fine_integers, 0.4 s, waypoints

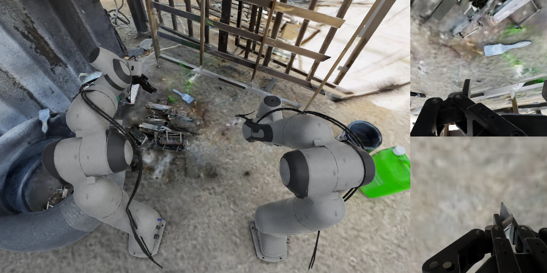R 444 -263 113, 3 -1 -100, 44 90 0, 12. L 633 300 310, 31 -39 -87, 78 62 0, 88. Camera -115 -15 1190, 46 3 -89, 3 -100 -2
44408,-26294,11279,7034,30348,-28,1235,63297,29971,30958,11570,23897,-3065,8760

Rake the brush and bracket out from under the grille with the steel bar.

49489,-29155,7279,6971,30443,-79,0,63312,29927,30970,11650,23814,-3094,8760
